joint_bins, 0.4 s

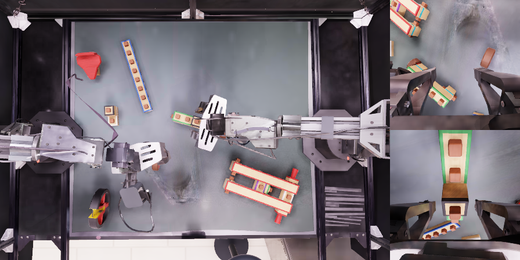R joints -4 11 17 -8 41 -161, 59 -10 93, 11 35 -93, -96 29 0, 53. L joints -6 -11 31 -6 43 72, -50 93 159, -12 -43 -89, -26 88 -39, 54. Camera 0 -1 846, 4 -1 -100, -1 -100 1

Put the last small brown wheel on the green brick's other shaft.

128 128 128 128 128 128 255 123 128 134 134 124 171 255
